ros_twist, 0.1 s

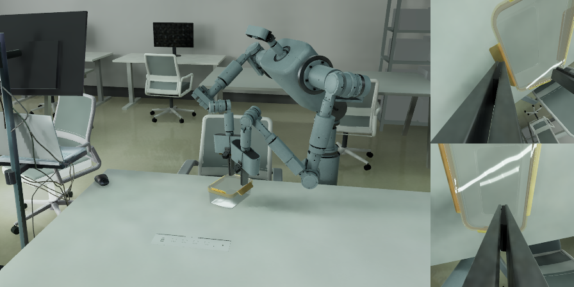R 336 69 105, 0 15 -99, 59 -80 -13, 0. L 333 203 117, -10 -25 -96, 24 -95 22, 0. Camera 999 1677 879, -32 -88 -34, -94 34 0

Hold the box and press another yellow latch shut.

right_twist: {linear: {x: -0.025, y: 0.004, z: -0.011}, angular: {x: -0.02, y: 0.04, z: 0.09}}
right_gripper: {position: 0.000}
left_twist: {linear: {x: -0.019, y: 0.017, z: -0.003}, angular: {x: 0.00, y: 0.04, z: -0.02}}
left_gripper: {position: 0.000}
